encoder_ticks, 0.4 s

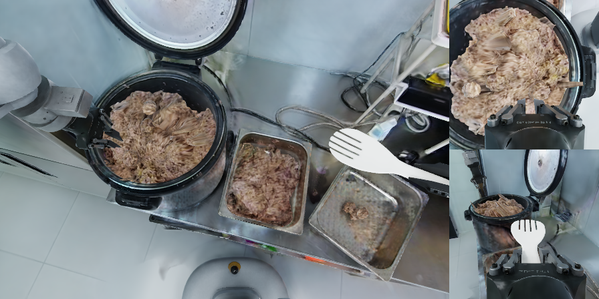R joints -151 29 136 118 70 -32 -67, 312 -319 438, 53 72 -46, 80 -60 0, 31. L joints 85 50 -37 -98 -56 0 63, 450 305 325, 11 -19 -98, -97 18 -15, 16. Camera 180 52 876, 40 -1 -91, -4 -100 0
324,2380,3593,3395,2845,1685,1283,31,3015,2618,1631,928,1409,2042,2767,16

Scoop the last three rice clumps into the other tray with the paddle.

324,2380,3593,3395,2845,1685,1283,0,3005,2571,1667,915,1478,1978,2758,16
